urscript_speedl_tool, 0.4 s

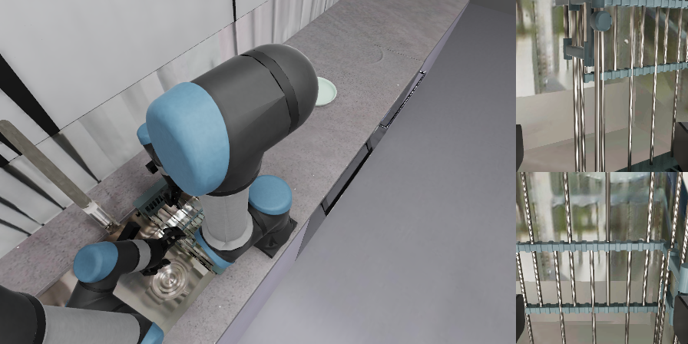R -229 815 455, 16 98 -13, 64 -1 77, 85. L -251 819 281, 31 87 39, 53 -50 69, 85. Camera 1077, 0 83 56, 100 0 0

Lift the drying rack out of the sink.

speedl(in_tool([0.000, 0.000, 0.000, 0.00, 0.00, 0.00]), a=5) # right
rq_move(0) # right
speedl(in_tool([0.007, -0.001, 0.050, 0.00, -0.01, 0.02]), a=5) # left
rq_move(132) # left
